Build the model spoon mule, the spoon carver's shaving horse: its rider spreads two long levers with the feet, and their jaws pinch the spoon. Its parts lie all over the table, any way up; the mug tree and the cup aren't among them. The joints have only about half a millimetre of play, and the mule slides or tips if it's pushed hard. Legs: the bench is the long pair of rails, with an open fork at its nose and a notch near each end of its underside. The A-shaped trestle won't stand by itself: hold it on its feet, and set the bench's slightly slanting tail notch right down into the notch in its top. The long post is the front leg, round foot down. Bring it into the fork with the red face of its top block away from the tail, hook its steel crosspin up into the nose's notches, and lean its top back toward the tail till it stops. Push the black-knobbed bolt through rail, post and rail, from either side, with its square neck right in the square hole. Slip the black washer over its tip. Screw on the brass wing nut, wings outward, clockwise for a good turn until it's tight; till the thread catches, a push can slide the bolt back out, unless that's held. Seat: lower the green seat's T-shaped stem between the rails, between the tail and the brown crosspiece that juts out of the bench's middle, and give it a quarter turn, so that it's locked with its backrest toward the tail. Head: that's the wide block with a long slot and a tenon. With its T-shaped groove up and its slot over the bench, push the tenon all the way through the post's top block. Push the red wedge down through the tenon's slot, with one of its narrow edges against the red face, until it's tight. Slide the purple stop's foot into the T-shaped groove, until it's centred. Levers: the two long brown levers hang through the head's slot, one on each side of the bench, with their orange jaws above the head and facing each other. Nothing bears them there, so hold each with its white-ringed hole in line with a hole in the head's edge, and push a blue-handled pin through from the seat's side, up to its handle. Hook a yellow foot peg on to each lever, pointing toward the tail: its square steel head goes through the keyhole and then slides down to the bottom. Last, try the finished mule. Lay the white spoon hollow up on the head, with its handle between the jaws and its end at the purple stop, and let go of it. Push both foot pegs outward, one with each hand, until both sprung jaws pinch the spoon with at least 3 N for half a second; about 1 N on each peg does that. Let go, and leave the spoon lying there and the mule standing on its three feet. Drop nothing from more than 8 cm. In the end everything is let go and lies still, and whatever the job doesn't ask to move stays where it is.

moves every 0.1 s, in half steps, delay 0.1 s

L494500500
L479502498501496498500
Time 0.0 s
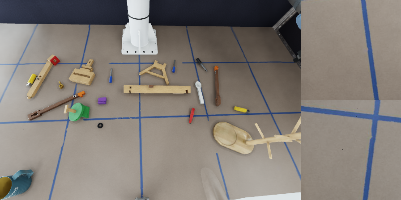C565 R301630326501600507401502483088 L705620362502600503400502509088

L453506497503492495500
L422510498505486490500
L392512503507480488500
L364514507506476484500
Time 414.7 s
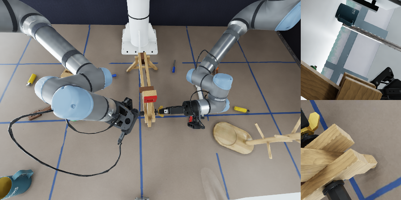C565 R489639296535591522459536416000 L520638299401498486509412454020

L496502501451498490490
L499504502386498482490
L499502502345498477490
L499502502324498475490
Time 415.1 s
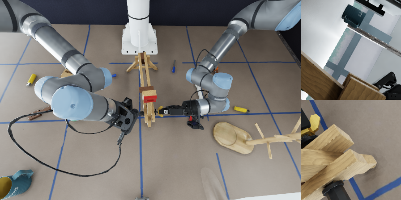C565 R489639295535591522459536416000 L519638299401499486507409459020

L499502502315498474490
L499502502308498472490
L501502502302498471490
L498502501343498478490
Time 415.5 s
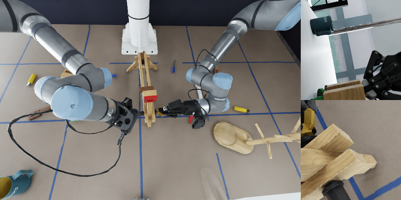C565 R489639295535591522459536416000 L519638299401499486497404528020

L496502501383500485490
L494502502422500492490
L492504502458500498490
L492502502479500500490
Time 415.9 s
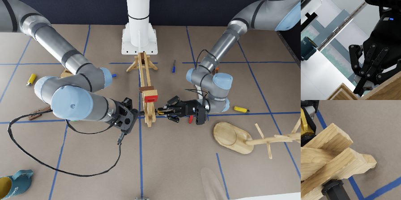C565 R489639295535591522459536416000 L519638299401499486491432573020

L492502502444500496490
L493502504403498489490
L493502504363498482490
L493502504335496478490
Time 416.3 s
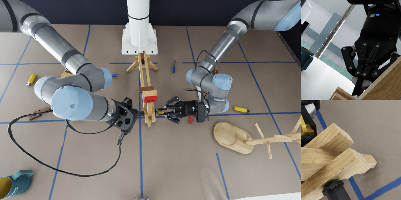C565 R489639295535591522459536416000 L519638299401497486489450586020

L495502504319496475490
L495502504313496474490
L495502504306496472490
L495502504300496472490
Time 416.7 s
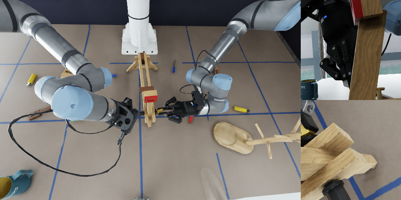C565 R489639296535591522459536416000 L519638299401497486486516598020

L494502502341498478490
L492502502380500483490
L490502501421502488490
L492500500409502488490
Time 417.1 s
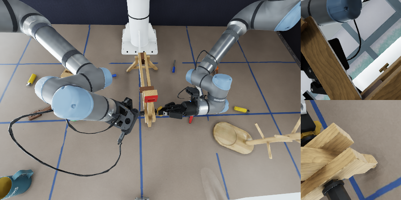C565 R489639296535591522459536416000 L518639299401498487489572568020

L492500500385500484490
L492500502353500481490
L494502502331498479490
L494502502365498482490
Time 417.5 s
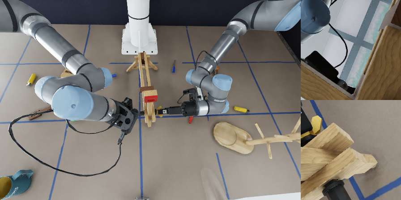C565 R489640296535591522459536416000 L518638299401498488495595530020

L494500502404500487490
L494502502443500490490
L496502501471500494490
L496502501487500498490
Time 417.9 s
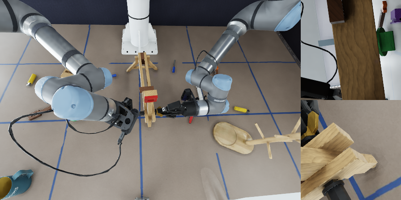C565 R489640296535591522459536416000 L518638299401499488501599484020

L496500501494500500490
L496500501
L496502501
L494502502
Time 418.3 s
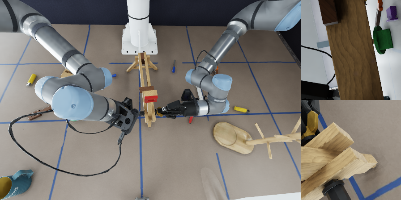C565 R489640296535591522459536416000 L518638299401499488502598480020

L495502504
L495502504
L495502504
L495502504
L495502504
L495502504
L495502504457500494490
L497502503411500489490
L497502503370500484490
L497502503344500480490
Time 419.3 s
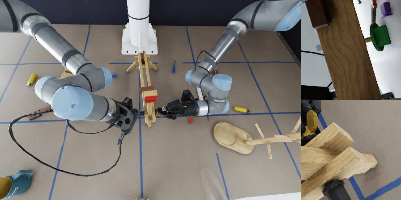C565 R489640296535591522459536416000 L518638298401499488503594465020

L497502503329498478490
L497502503322498478490
L497502503318498477490
L497500503314498478490
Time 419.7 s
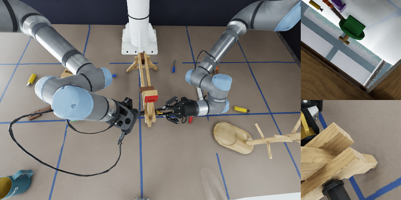C565 R489639296535591522459536416000 L518638299401499488510551415020

L496502501353498483490
L494500502395498490490
L494500500434498495490
L492500500465498500490
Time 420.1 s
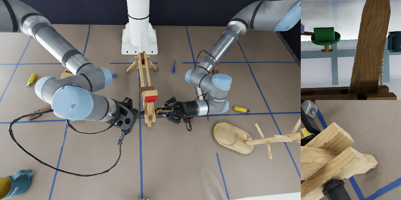C565 R489639296535591522459536416000 L518638299401499488512492401020

L489500499482498503490
L490500501447498497490
L492500500407496490490
L492500502368496485490
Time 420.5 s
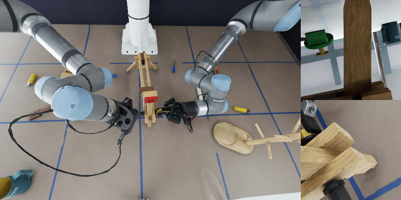C565 R489639295535591522459536416000 L517638298401497487513476404020

L492500502342496480490
L493500504329496478490
L493500504322494478490
L495500504318494477490
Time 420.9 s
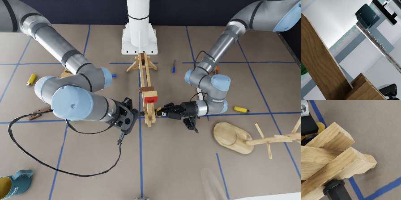C565 R489639295535591522459536416000 L517638298401497487511425435020

L495500504313494476490
L493500504354500481490
L493500504395504483490
L493502504390504483490
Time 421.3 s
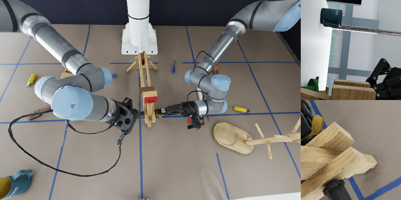C565 R489639295535591522459536416000 L517638298401497487503400497020

L494500502376502483490
L494500502353500481490
L494500502335500480490
L494500502325498481490
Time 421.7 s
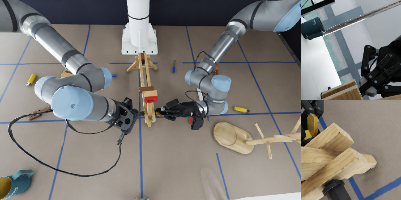C565 R489639295535591522459536416000 L517638298401499489496411546020

L496500501321498480490
L496500501317498479490
L496500501313498481490
L496500501354498481490
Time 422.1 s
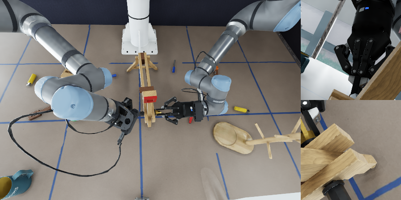C565 R489639295535591522459536416000 L516638298401499489490463593020

L494502502394496481490
L496502501390496481490
L497502503375498481490
L497502503354500479490
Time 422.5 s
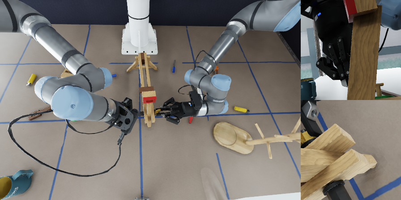C565 R489639295535591522459536416000 L516638298401500488488518598020

L497502505335502478490
L497502505326502477490
L497502505320502476490
L499502502316502478490
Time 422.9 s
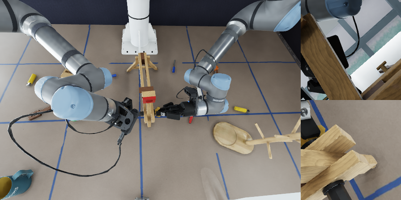C565 R489639295535591522459536416000 L516638298401501487492567574020

L499502502312502477490
L499502502353498483490
L496504501393496490490
L496504501388494487490
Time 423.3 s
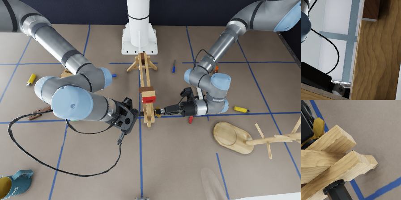C565 R489639295535591522459536416000 L516638298401501487500600506020

L498504501375496485490
L499502502396496487490
L499502504424498491490
L499504504455500495490
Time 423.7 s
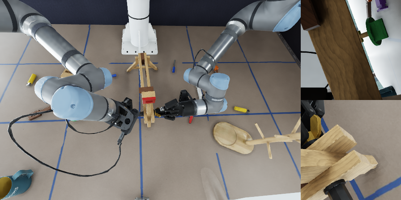C565 R489639295535591522459536416000 L516638298401499485505592460021

L499504504479500498490
L499504504489500499490
L499504504
L499504504
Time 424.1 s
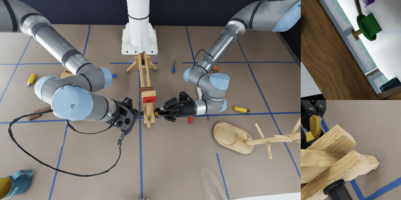C565 R489639295535591522459536416000 L516638298401499485507585447022

L499502504
hold
hold
hold
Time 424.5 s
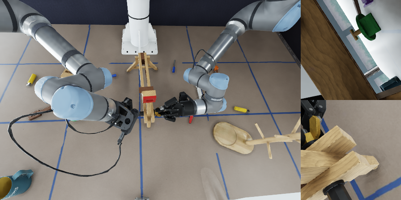C565 R489639296535591522459536416000 L516638298401498485507584446022

hold
L498502501502500499514
L498502501502500499510
L498502501502500499510
L498502501502500499510
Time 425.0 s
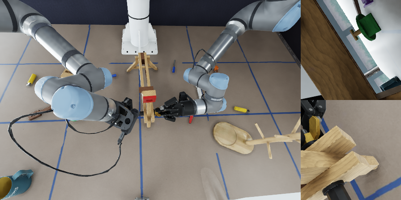C565 R489639296535591522459536416000 L516638298401498485507584446022

L500502500502500499510
hold
hold
hold
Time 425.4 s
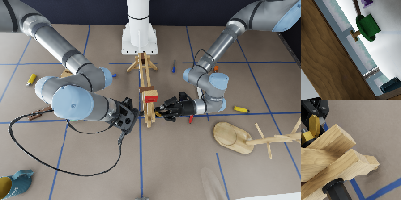C565 R489639296535591522459536416000 L515639298401499485507584446032

hold
hold
hold
hold
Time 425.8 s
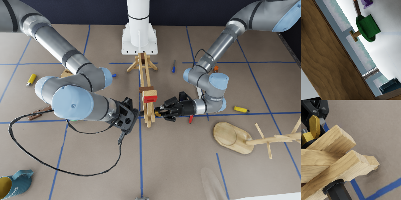C565 R489639296535591522459536416000 L515639298401499485507585447032

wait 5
L522500504
L565502510
L588502516
L579502514
L557502510
L533502507
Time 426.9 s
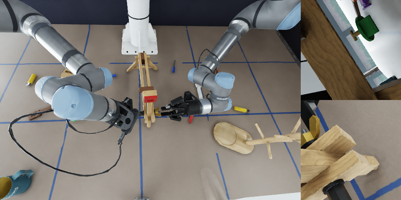C565 R489639296535591522459536416000 L523638299401499485507584447032

L518502505
L509502503
L505502503
L502500501
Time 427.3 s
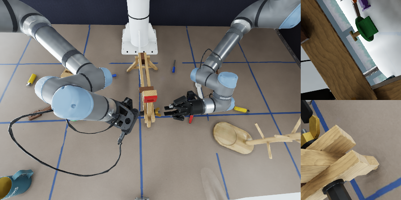C565 R489639296535591522459536416000 L526638300401499485507584447032

L502500501
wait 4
R479480492
R442446480
R422426477
R434434480
